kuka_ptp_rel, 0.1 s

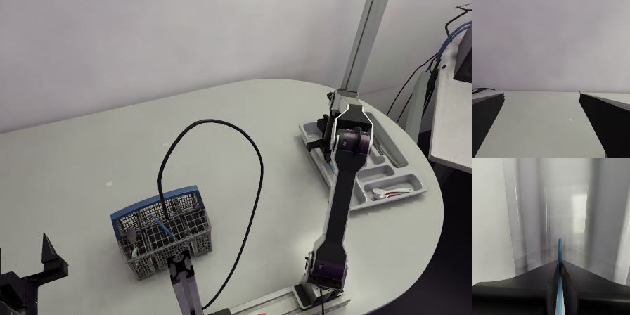R joints -33 135 104 -61 0 -28, 366 -533 37, -3 0 -100, -8 -100 0, 3. L joints 4 1 2 -1 5 -4, 238 292 232, 100 0 1, 0 -100 3, 89. Camera -213 -5 867, 62 -23 -75, -34 -94 0

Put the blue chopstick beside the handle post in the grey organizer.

R: PTP_REL {A1 -0.07, A2 0.08, A3 -0.17, A4 0.20, A5 -0.05, A6 -0.09}
R: GRIP(0.0)
